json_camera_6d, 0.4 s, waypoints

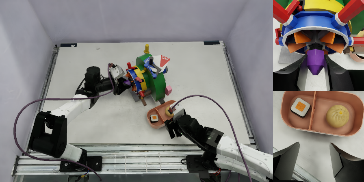R 176 163 939, -42 -26 87, 82 -52 24, 62. L -47 -39 954, 87 -26 42, 45 77 -46, 30. Camera 971, -2 -51 -86
{"right": {"position": [0.176, 0.163, 0.939], "rotation": [-0.395, -0.813, -0.428, 0.818, -0.523, 0.239], "gripper": 0.062}, "left": {"position": [-0.047, -0.039, 0.954], "rotation": [0.205, -0.589, -0.782, 0.450, 0.766, -0.460], "gripper": 0.030}}

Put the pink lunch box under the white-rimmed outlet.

{"right": {"position": [0.174, 0.159, 0.965], "rotation": [-0.232, -0.825, -0.515, 0.897, -0.386, 0.214], "gripper": 0.062}, "left": {"position": [-0.044, -0.041, 0.955], "rotation": [0.206, -0.592, -0.779, 0.450, 0.764, -0.462], "gripper": 0.000}}
